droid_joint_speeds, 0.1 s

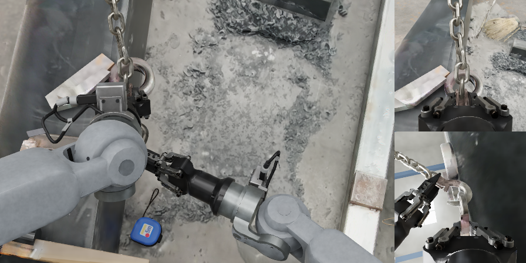R joints -54 68 -11 85 117 -20 -9, 480 92 12, 60 80 -7, -21 6 -98, 15. L joints -13 -51 71 -101 -111 6 -57, 593 87 46, 69 -7 -72, -10 -100 0, 23. Camera 126 34 973, 36 -6 -93, -17 -99 0

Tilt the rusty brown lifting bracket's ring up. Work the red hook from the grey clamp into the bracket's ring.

[0.01, 0.00, -0.01, 0.01, 0.00, 0.01, 0.00, 0.54, 0.03, 0.00, 0.02, -0.01, 0.00, 0.00, 0.03, 0.46]
